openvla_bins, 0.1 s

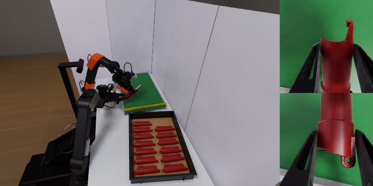R -108 27 1102, 89 -9 44, 41 54 -73, 40. L -48 -17 1104, 57 49 66, 40 53 -75, 36. Camera 781, 0 -81 -59

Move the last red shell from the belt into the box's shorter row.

128 128 128 128 127 127 0 128 128 128 128 128 128 161
